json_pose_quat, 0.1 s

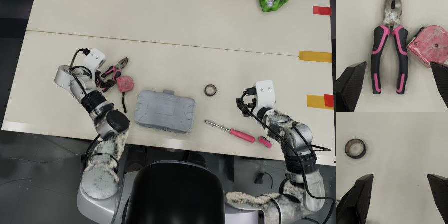R 312 -213 99, 60 20 -77, 30 -95 -1, 60. L 336 263 54, 41 -26 -88, -44 -89 6, 70. Camera 96 16 755, 21 2 -98, 14 -99 1
{"right": {"position": [0.312, -0.213, 0.099], "rotation": [0.055, -0.931, -0.143, -0.332], "gripper": 0.060}, "left": {"position": [0.336, 0.263, 0.054], "rotation": [0.086, 0.945, -0.213, 0.234], "gripper": 0.070}}

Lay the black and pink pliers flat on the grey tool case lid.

{"right": {"position": [0.312, -0.212, 0.099], "rotation": [0.055, -0.931, -0.144, -0.332]}, "left": {"position": [0.343, 0.269, 0.060], "rotation": [0.071, 0.935, -0.251, 0.242]}}
